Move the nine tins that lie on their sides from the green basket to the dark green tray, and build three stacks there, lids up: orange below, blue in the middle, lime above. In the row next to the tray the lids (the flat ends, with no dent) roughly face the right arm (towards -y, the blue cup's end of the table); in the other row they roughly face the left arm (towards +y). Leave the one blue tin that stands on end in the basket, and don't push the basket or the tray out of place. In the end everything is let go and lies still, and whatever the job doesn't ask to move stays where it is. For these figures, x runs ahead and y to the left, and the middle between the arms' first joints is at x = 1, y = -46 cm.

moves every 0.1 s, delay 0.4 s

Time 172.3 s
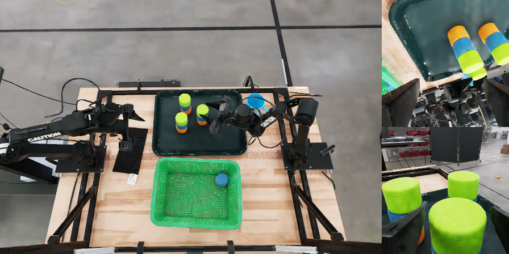C566 R510727374410514541542502591061 L449713345568569523501468595061

R507488496
R509488496
R509488495
R508490496
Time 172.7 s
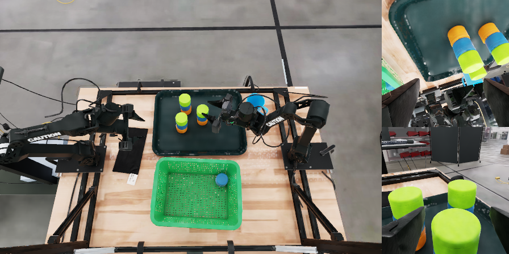C566 R512721373410513541542502591061 L449713345568569523501468595061

R509491496500500500518
R510491495500500500518
R511490495500500500512
R510490495
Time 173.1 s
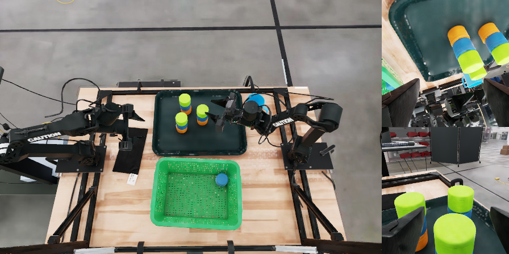C566 R515717371410513541542502591061 L449713345568569523501468595061

R505495497
R501498499
R500500500
hold
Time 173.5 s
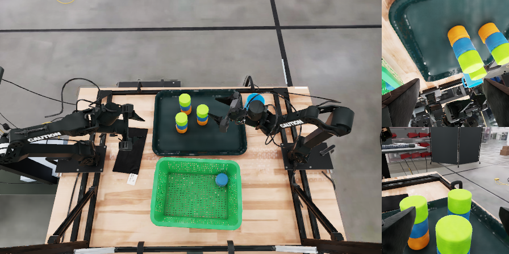C566 R518713370410513541542502591078 L449713345568569523501468595061

hold
hold
hold
hold
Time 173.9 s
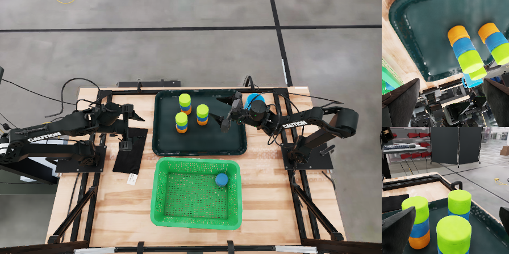C566 R520712369410513541542502591079 L449713345568569523501468595061

hold
hold
hold
hold
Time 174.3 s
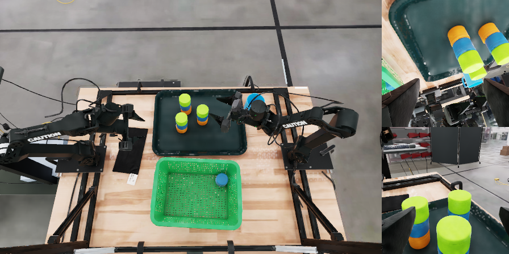C566 R520712369410513541542502591079 L449713345568569523501468595061

hold
hold
hold
